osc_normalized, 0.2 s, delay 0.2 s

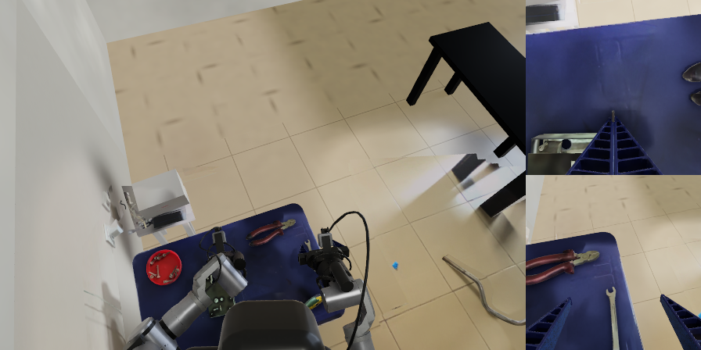R 434 -213 115, 78 13 -61, 14 -99 -2, 103. L 427 117 16, 49 10 -86, 21 -98 0, 3. Camera 50 -15 1295, 49 -1 -87, -3 -100 0

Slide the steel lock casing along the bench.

[-0.016, 0.006, -0.004, -0.014, 0.000, 0.039, -1.00, -0.004, -0.027, 0.000, 0.001, 0.001, -0.038, 1.00]
